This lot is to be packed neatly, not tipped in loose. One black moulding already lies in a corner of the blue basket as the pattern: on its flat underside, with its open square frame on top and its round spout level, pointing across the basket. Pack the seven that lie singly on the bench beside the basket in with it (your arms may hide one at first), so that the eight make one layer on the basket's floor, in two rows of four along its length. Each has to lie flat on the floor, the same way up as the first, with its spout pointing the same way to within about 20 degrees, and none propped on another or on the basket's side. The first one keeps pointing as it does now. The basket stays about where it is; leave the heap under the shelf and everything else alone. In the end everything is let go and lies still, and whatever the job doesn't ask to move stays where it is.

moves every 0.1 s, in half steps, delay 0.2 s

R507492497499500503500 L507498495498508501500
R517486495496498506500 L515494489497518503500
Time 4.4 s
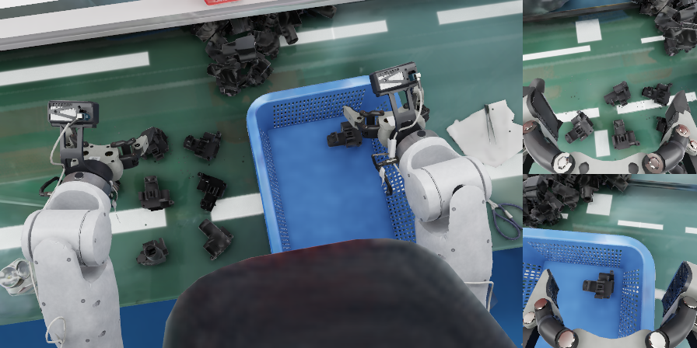C579 R551704325476558578596501529121e582698205 L435700309502559581600497500121e442694186

R540468492495498513500 L526486480493536509500
R556452490494498518500 L539480473489550511500
R571440488493500520500 L543472469488560514500
R576436486490500524500 L548470465487566516500
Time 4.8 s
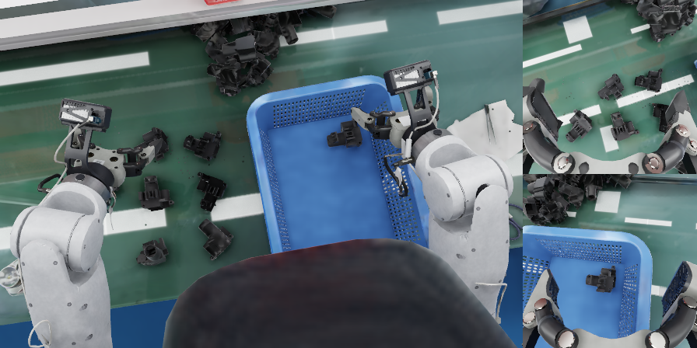C579 R555700323469559574594510531121e584697206 L441699305516563576598500479121e436692187

R579434487490498524500e570482527 L548472465487568516500e377452549
R582432488492498523500e586474525 L551474466487570516500e370436556
R587438485491500519500 L545478462486570519500
R583438487490500522500 L550476464485570517500
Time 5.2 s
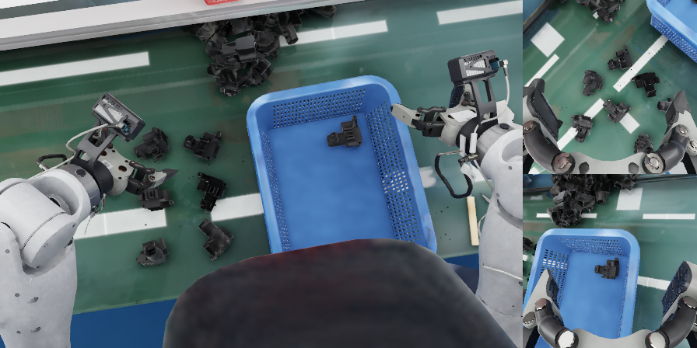C579 R568688319455557569589531533121e592695211 L453693297543572554576504435121e418686195

R573442489490500522500e579460513 L547476467487564516500e406398580
R570446490491500519500e592450496 L535480470490558517500e422394578
R554466490493500509500 L525486481492540512500
R539480495495500504500 L516490491495524509500
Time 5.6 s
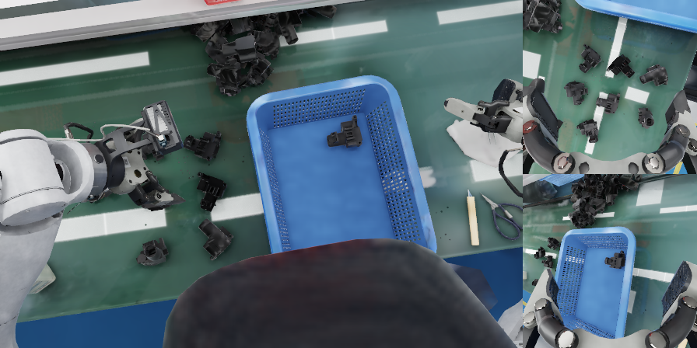C579 R582675316444554563582548532121e605690215 L464689289554581522535502406121e399670210

R516492498e527480491 L507496495497512503500e489472520
R509498501e520486490 Le492484506
R504504498
hold
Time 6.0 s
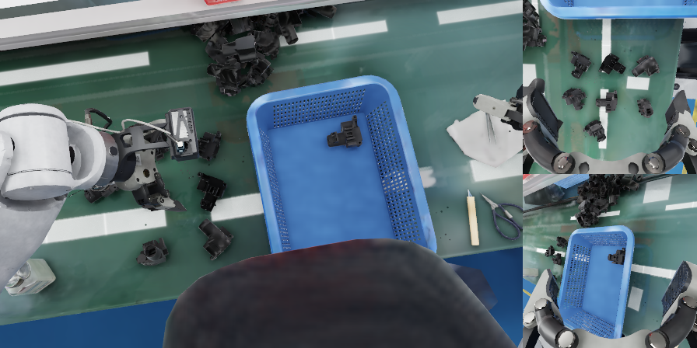C579 R588671315442553561580552531121e613684214 L467687286553584510520500402121e395661218

hold
hold
Le483474501
Le470448500
L496502502e466436501
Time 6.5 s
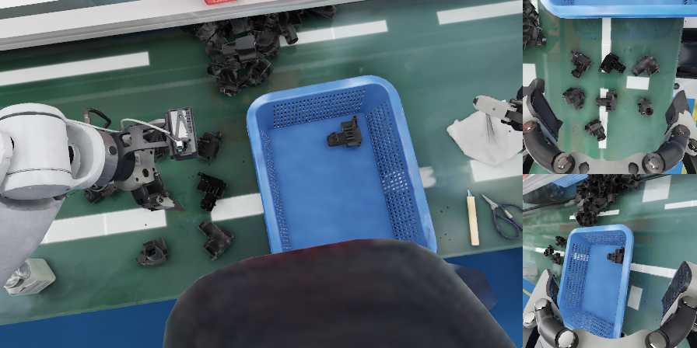C579 R588671315442554561580552531121e614684213 L467687286554584510520499402121e394659218

Le468430502
Le468422500
L494500500e470414500
L492502501e471408499
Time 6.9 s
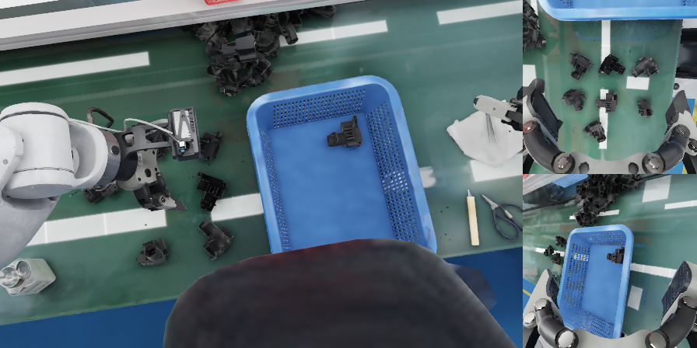C579 R588671315442554561580552530121e614684213 L468687286553584510519499402121e389650218

L492502501e476404499
L492502501e481398501
L492500501e484386502
L490500502e489376505
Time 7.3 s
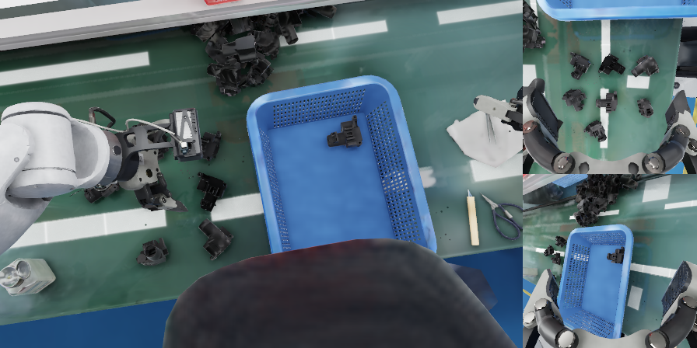C579 R588671315442554561580552530121e614684213 L468687286553584509518500402121e385638220

L490500502e494364507
L486500504e500354506
L482500503e508342508
L478500505502492499500e516332506
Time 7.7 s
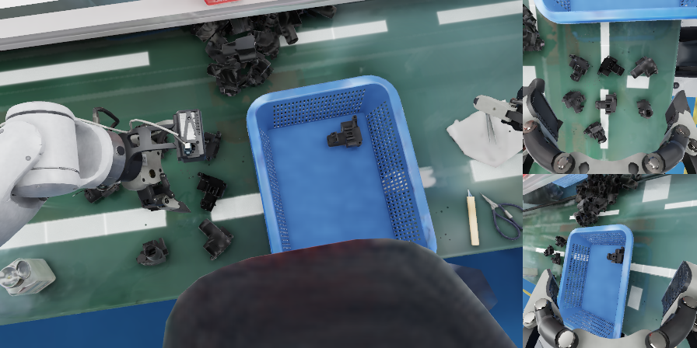C579 R588671315442554561580552530121e614684213 L470687286553584508517499401121e384629221

L474500506502492499500e522332506
L468498507502490499500e520350500
L463498509502490499500e517368493
L459498511502488499500e512388488
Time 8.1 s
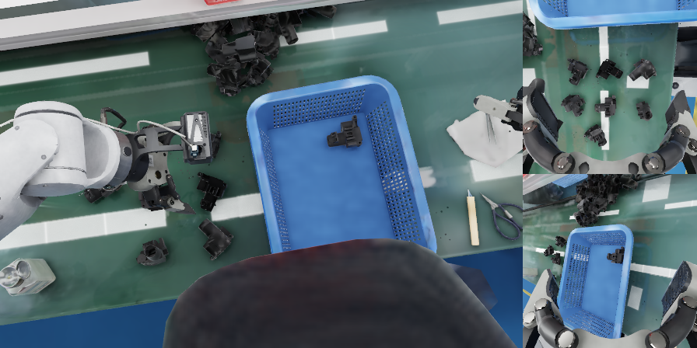C579 R588671315442554561580552530121e614684213 L472688285553584507515499401121e385620224

L457496511502488499500e511406485
L458496513502488499500e506426482
L462494512502488499500
L470494510501488497500
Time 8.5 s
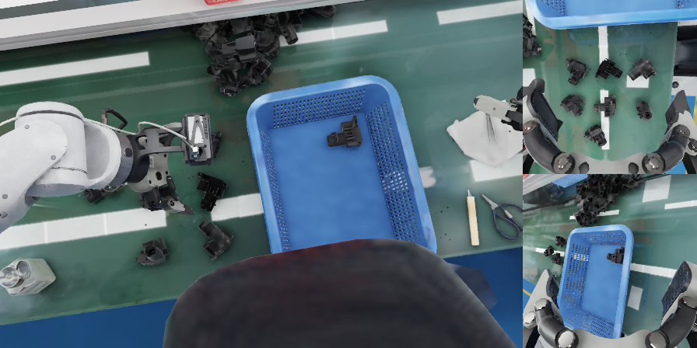C579 R588671315442554561580552530121e614684213 L471688285553585507514499401121e387611225

L478494509502490495500
L480496508500490496500
L479496507500490496500
L479496507500490496500
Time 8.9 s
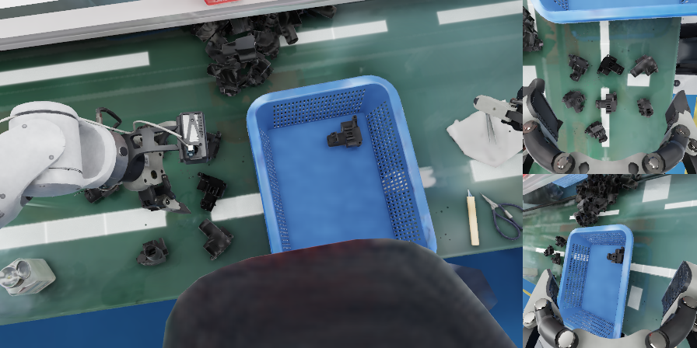C579 R588671315442554561580552530121e614684213 L470688286552585508515500401121e387607225

L479496507502490495500
L482500503501494497500
L487506499
L493504499
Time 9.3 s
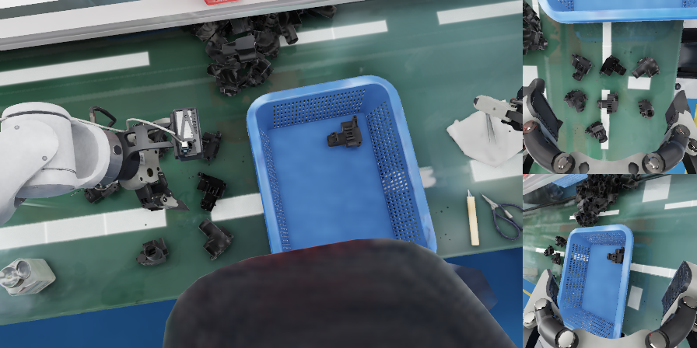C579 R588671315442554561580552530121e614684213 L468687287553584510518500402121e387607224

L496502500
hold
hold
hold
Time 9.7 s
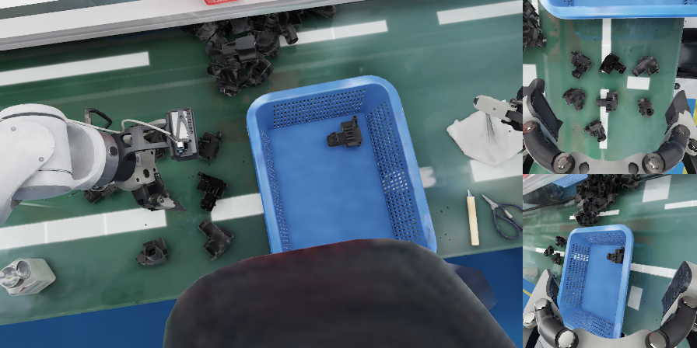C579 R588671315442554561580552530121e614684213 L467687286553584510519500402121e387606223

L496510500
L489518500499500503500
L477542501493500509500
L468560500491500515500
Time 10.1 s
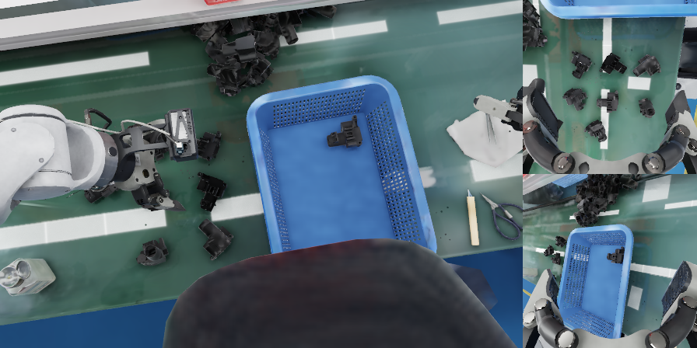C579 R588671315442554561580552530121e614684213 L467688287553584511519500402121e387606223

L456586499485502526494
L447602498480504534494
L444610500479504539477
L444612500478504540480
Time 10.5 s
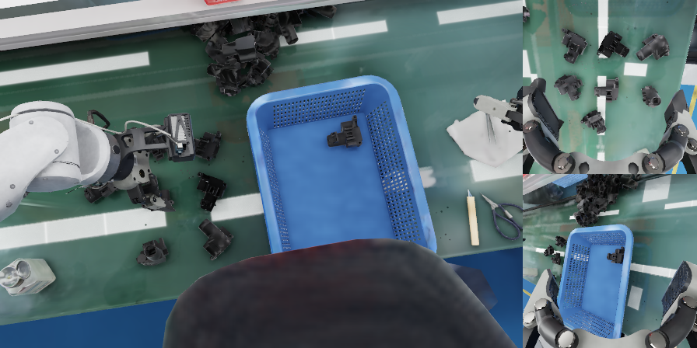C579 R588671315442554561580552530121e614684213 L459701287541591504519496402118e390607230

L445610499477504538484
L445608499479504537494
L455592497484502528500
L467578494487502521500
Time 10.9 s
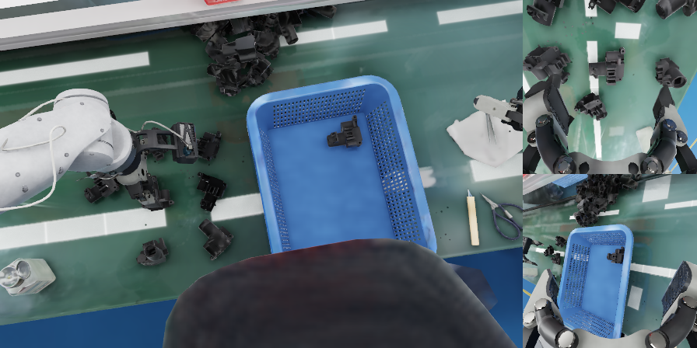C579 R588671315442554561580552530121e614684213 L447723288515598489519486403094e401612244

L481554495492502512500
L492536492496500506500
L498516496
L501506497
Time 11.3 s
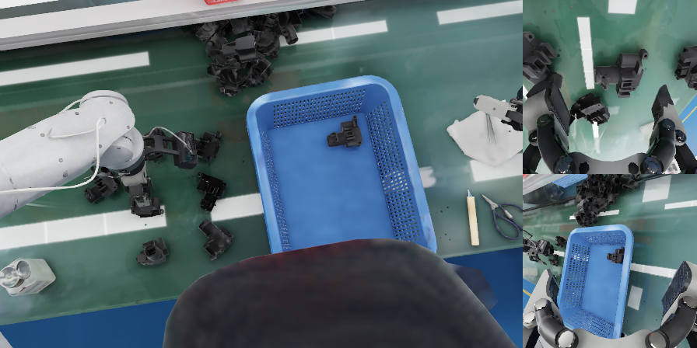C579 R588671315442554561580552530121e614684213 L441737287502598482520482404093e409619252

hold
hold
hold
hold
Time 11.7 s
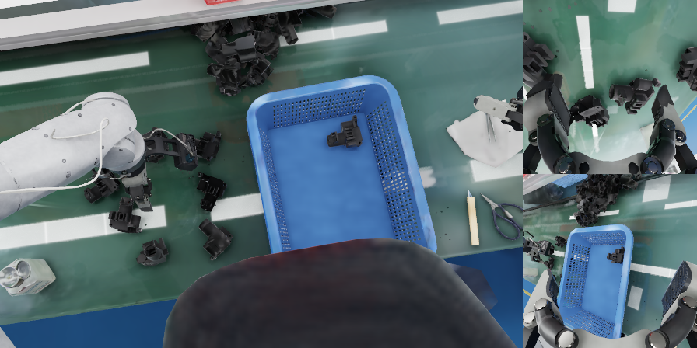C579 R588671315442554561580552530121e614684213 L441738287501598481520482404093e409620252

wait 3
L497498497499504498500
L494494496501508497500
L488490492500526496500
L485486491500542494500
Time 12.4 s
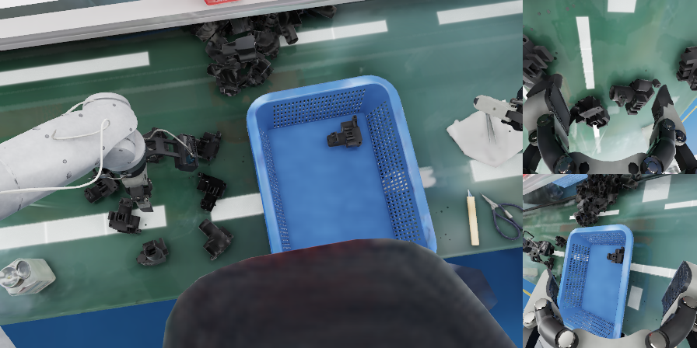C579 R588671315442554561580552530121e614684213 L441738287502598481518481403093e409620252

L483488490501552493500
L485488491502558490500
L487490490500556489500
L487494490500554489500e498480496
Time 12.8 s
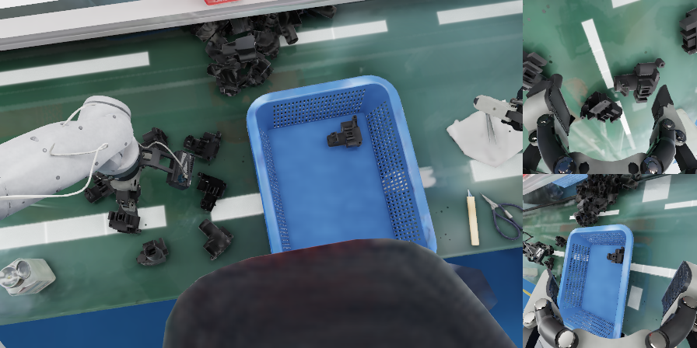C579 R588671315442554561580552530121e614684213 L438736285500598482485482403093e406619250

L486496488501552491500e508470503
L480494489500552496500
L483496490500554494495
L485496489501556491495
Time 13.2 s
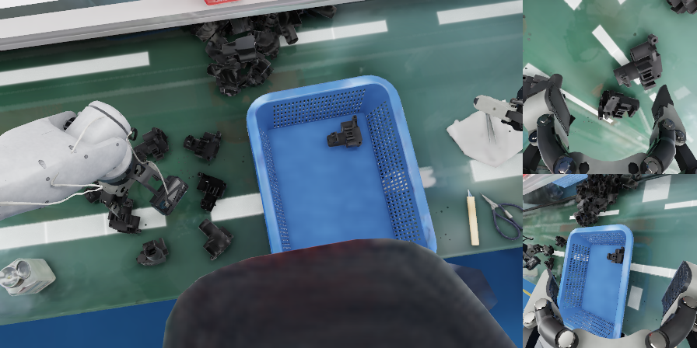C579 R588671315442554561580552530121e614684213 L435735283500598482446485417093e405616249

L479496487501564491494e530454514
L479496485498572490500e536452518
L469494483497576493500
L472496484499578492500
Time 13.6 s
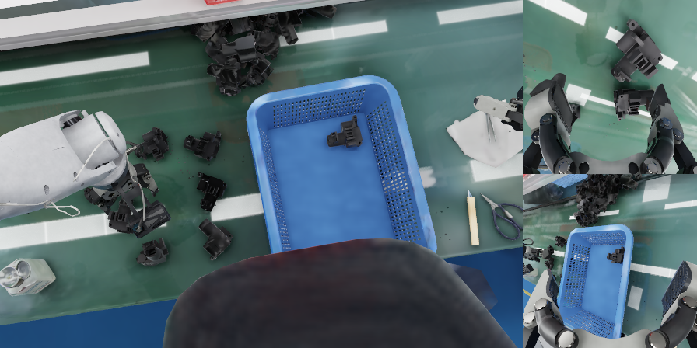C579 R588671315442554561580552530121e614684213 L433735281500599483414491449086e407610250

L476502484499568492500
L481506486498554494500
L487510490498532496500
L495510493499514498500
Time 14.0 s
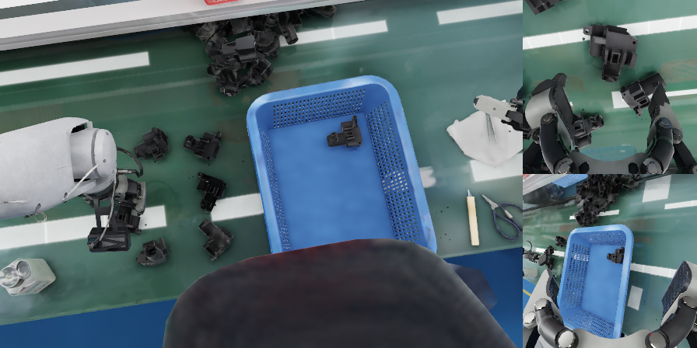C579 R588671315442554561580552530121e614684213 L428735278498598483400498500085e411605251

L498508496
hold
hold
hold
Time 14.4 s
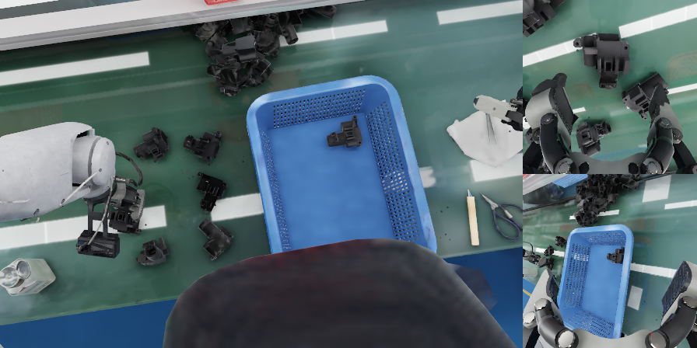C579 R588671315442554561580552530121e614684213 L427736276497598482401499510085e412606252

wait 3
L502512499
L504526498503502501500
L505538496
L504542494
L501538493
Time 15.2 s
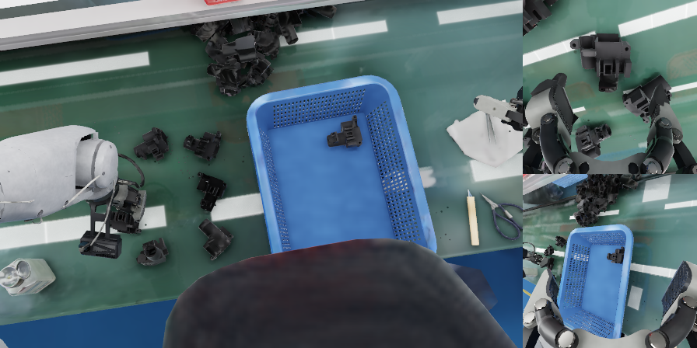C579 R588671315442554561580552530121e614684213 L427740277497599484401498511085e412608253

L501534493
L503522497
L503514497
L503506501502502499460
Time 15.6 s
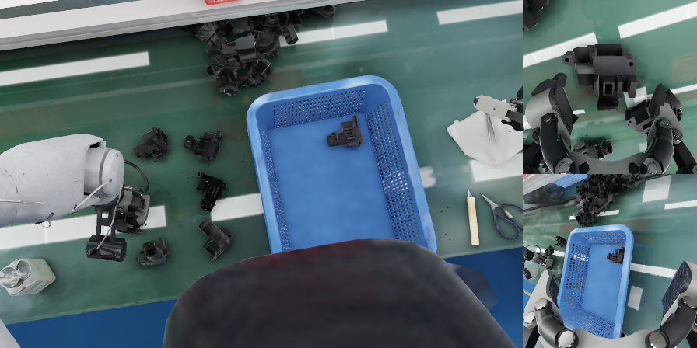C579 R588671315442554561580552530121e614684213 L427747275496599484401498511085e413614254

L502502499500502500460
L502500499500500500460
L501500497500500500460
L501500497500500500460
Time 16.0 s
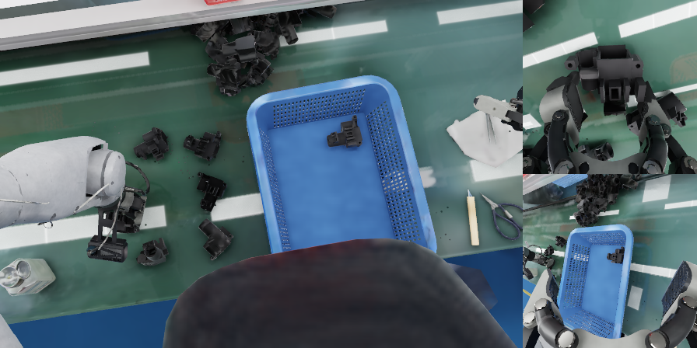C579 R588671315442554561580552530121e614684213 L427748276496599484401498512060e413615255

L501500497500500500460
L502488499
L502476499
L506446504500496500490
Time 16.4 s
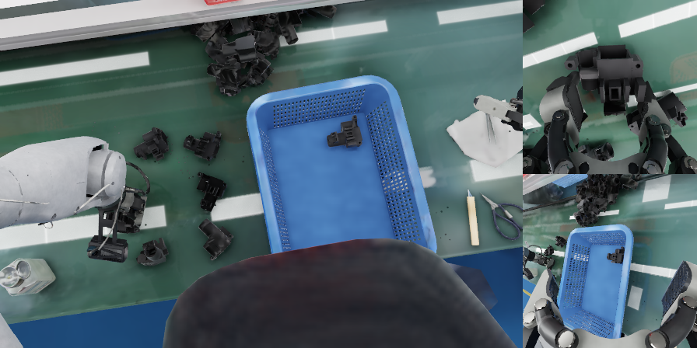C579 R588671315442554561580552530121e614684213 L428748275496599484401498512060e413614254

L512422508500492500490
L534402520504476500490
L553392528507460501490
L577398533507452501490
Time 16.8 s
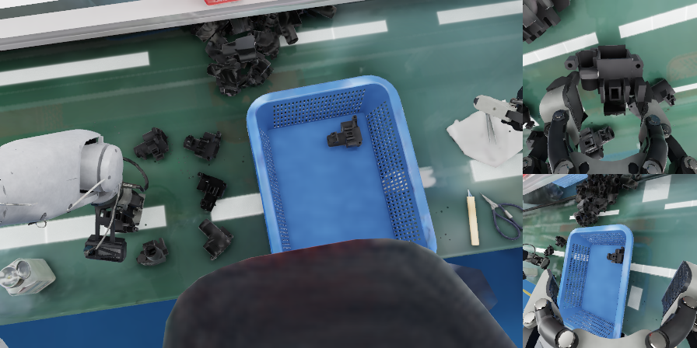C579 R588671315442554561580552530121e614684213 L430737276496599484400497506060e412606252

L588410539507446501490
L598428542508446499490
L598442544508448499490
L594458539506454498490e548484521
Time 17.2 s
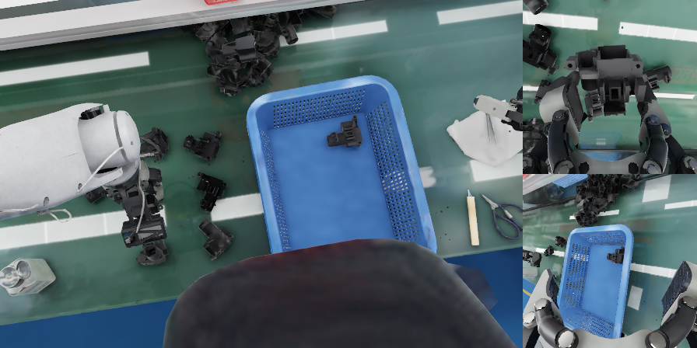C579 R588671315442554561580552530121e614684213 L444718282499599487405495469060e413597249

L592470538503458497490e564478528
L576476538503460503490
L577482535503462501490
L583488533502462499490e579484523
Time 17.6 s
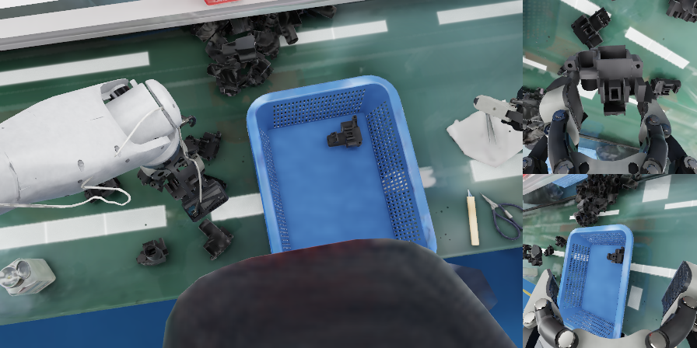C579 R588671315442554561580552530121e614684213 L463710289504599490422497438060e421594252

L581492533502460499490e593478520
L574494538503460503490
L576498538503460501490
L587504537502458499490
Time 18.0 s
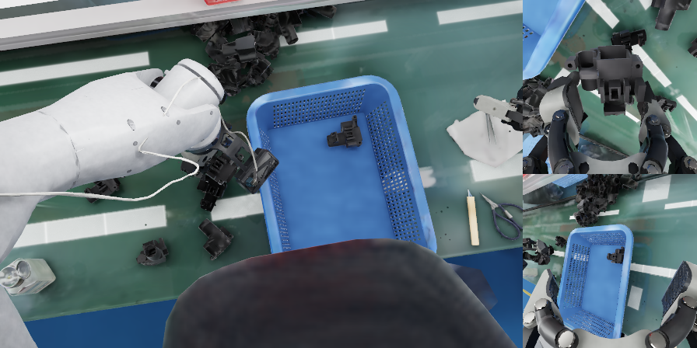C579 R588671315442554561580552530121e614684213 L480708295508599493444498417060e435592257

L591510536501454497490
L596520538499450498490
L599530541499448498490
L595558536498450496490
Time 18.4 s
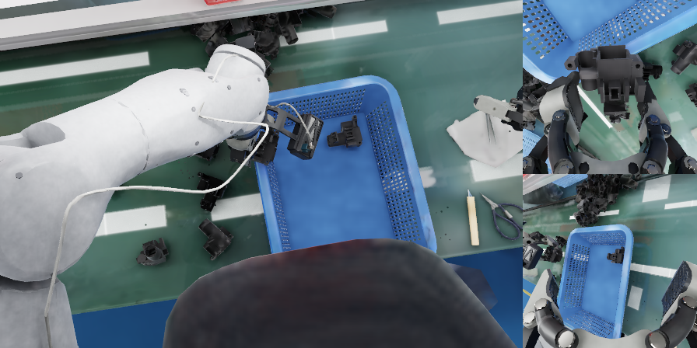C579 R588671315442554561580552530121e614684213 L498709303511599496475499403060e451596260

L587580531498450496490
L554590516497466497490e524608516
L533588506497482497490e506602510
L515564500498490496490
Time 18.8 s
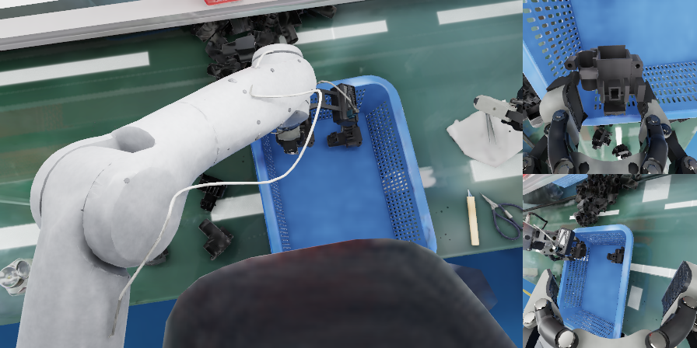C579 R588671315442554561580552530121e614684213 L516721310513599501510499401060e464610263

L508542499
L504518500
L500506500e494514500
Le494508500
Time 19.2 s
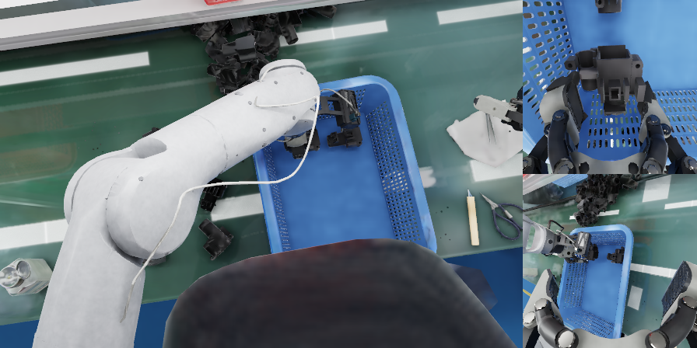C579 R588671315442554561580552530121e614684213 L518732310515599501517498401060e465623264

hold
hold
hold
L500514500
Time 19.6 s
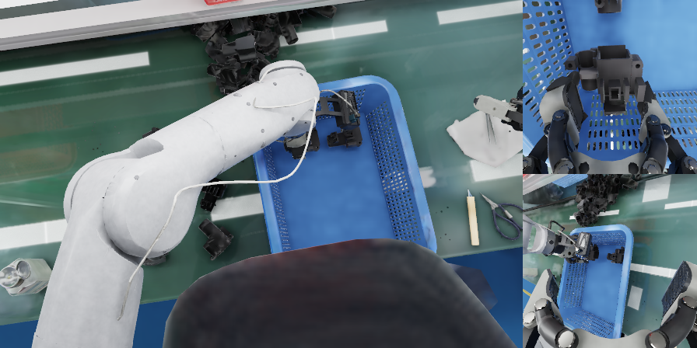C579 R588671315442554561580552530121e614684213 L519733311515599501516498401060e465625264

L500526500
L502540499
L504544498e504552494
L501542497e500552494
L503534497
